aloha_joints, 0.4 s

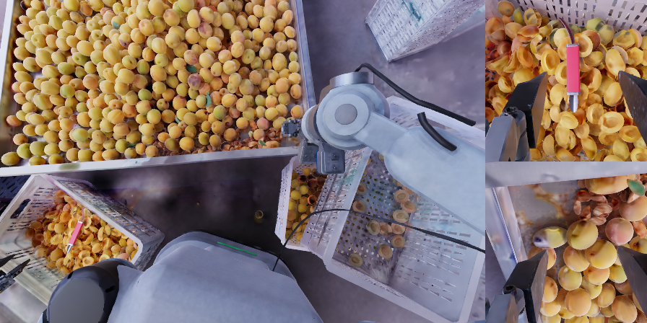R joints -110 -58 88 111 -2 35 -54, 437 -48 548, 23 14 -96, -34 94 5, 52. L joints 156 -76 -102 -82 -40 -6 72, -152 638 402, 54 0 -84, 1 -100 0, 50. Camera 209 29 1146, 17 5 -98, 29 -96 0
[2.729, -1.321, -1.777, -1.426, -0.700, -0.105, 1.261, 0.49, -1.916, -1.007, 1.538, 1.938, -0.031, 0.615, -0.934, 0.51]

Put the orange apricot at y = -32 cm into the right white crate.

[2.729, -1.321, -1.777, -1.426, -0.700, -0.105, 1.261, 0.50, -2.007, -1.138, 1.594, 1.918, -0.118, 0.587, -0.879, 0.52]
